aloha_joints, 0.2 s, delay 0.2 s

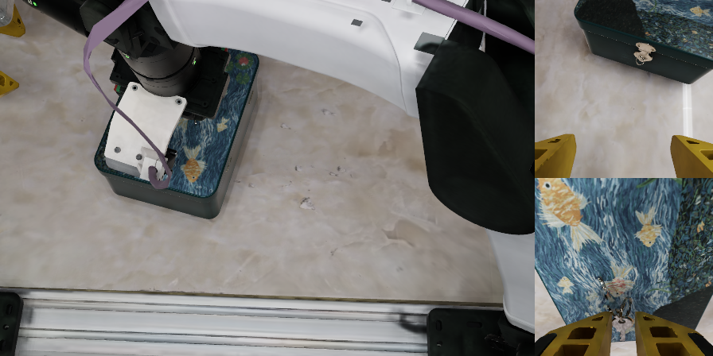R joints 63 117 100 -68 11 -102, 220 44 109, 22 -2 -98, 27 96 4, 12. L joints 6 88 57 -62 42 93, 253 223 114, 4 -66 -75, -100 -8 3, 58. Camera -104 -49 709, 37 1 -93, 4 -100 0
[0.110, 1.534, 0.999, -1.090, 0.735, 1.627, 0.63, 1.097, 2.043, 1.743, -1.189, 0.198, -1.773, 0.13]

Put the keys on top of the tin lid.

[0.110, 1.534, 0.999, -1.090, 0.735, 1.627, 0.65, 1.076, 2.083, 1.720, -1.117, 0.201, -1.804, 0.00]
